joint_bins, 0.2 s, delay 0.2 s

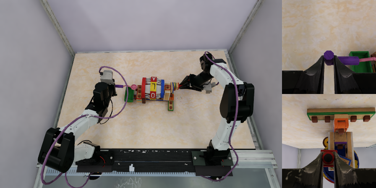R joints 3 110 86 -61 -28 99, 376 -177 114, 4 48 -88, -100 9 1, 17. L joints -19 70 31 23 -13 -3, 373 221 153, 96 -8 -28, -9 -100 0, 16. Camera -157 25 959, 50 4 -87, 1 -100 -4

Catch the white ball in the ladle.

129 120 111 135 128 130 10 127 128 128 128 127 128 2
